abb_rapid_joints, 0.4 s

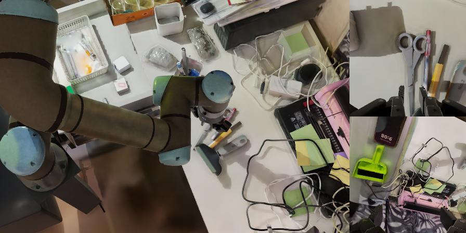R joints 44 -126 110 -95 -70 -41, 378 -368 433, 47 1 -88, 0 100 1, 88. L joints 48 -75 117 -132 -90 124, 460 70 65, 0 0 -100, 25 -97 1, 25. Camera 115 -175 1371, 21 24 -95, 76 -65 0
T_ROB_R: MoveAbsJ [44.3,-126.0,109.9,-94.8,-70.0,-41.0], vmax, fine, tool0;
T_ROB_R: g_MoveTo 87.6;
T_ROB_L: MoveAbsJ [48.1,-75.1,116.7,-131.8,-90.3,124.4], vmax, fine, tool0;
T_ROB_L: g_MoveTo 25.4;

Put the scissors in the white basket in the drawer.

T_ROB_L: MoveAbsJ [48.1,-72.7,117.8,-135.2,-90.3,124.5], vmax, fine, tool0;
T_ROB_L: g_MoveTo 24.7;
